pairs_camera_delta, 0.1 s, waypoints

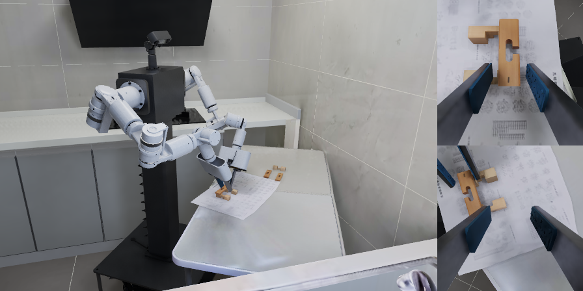R 31 187 1498, 35 73 58, 64 26 -72, 49. L 35 191 1628, -28 95 -13, -85 -19 49, 41. Camera 778, 0 -94 -34

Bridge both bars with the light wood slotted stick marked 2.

R: position x=+2 y=-4 z=+1 rotation rx=+0.3 ry=+0.0 rz=-0.4 grip=-2 | L: position x=+2 y=-15 z=-4 rotation rx=-0.1 ry=-0.1 rz=-0.1 grip=-1
